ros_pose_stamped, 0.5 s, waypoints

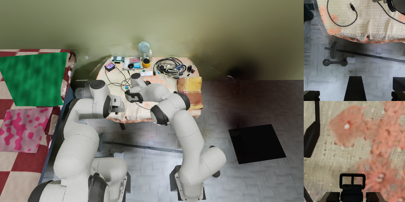R 624 88 15, 0 -2 -100, 24 -97 1, 29. L 327 249 311, -2 1 -100, 1 -100 -1, 78. Camera -140 23 1216, 52 -4 -86, -4 -100 2
right_pose: {position: {x: 0.6243, y: 0.0878, z: 0.0154}, orientation: {x: 0.993, y: 0.119, z: -0.002, w: 0.008}}
right_gripper: {position: 0.0289}
left_pose: {position: {x: 0.3274, y: 0.2487, z: 0.3105}, orientation: {x: -1.000, y: -0.006, z: 0.011, w: 0.007}}
left_gripper: {position: 0.0780}

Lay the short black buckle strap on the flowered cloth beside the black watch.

right_pose: {position: {x: 0.6256, y: 0.0900, z: 0.0130}, orientation: {x: 0.992, y: 0.122, z: -0.001, w: 0.001}}
right_gripper: {position: 0.0187}
